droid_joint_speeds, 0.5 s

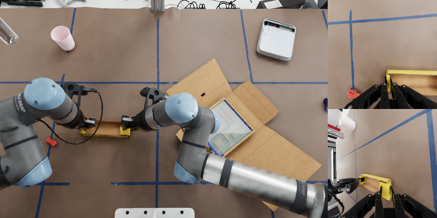R joints 24 -44 68 -34 109 89, 395 100 38, 4 59 -81, -5 -80 -59, 27. L joints -32 -110 -99 -100 -110 -63, 401 271 24, 0 4 -100, -5 -100 -4, 10. Camera 189 -20 792, 35 -1 -94, -1 -100 1

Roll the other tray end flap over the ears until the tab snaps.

[-0.03, 0.25, 0.02, -0.90, -0.09, -0.19, 0.70, 0.00, 0.00, 0.00, 0.00, 0.00, 0.00, 1.00]
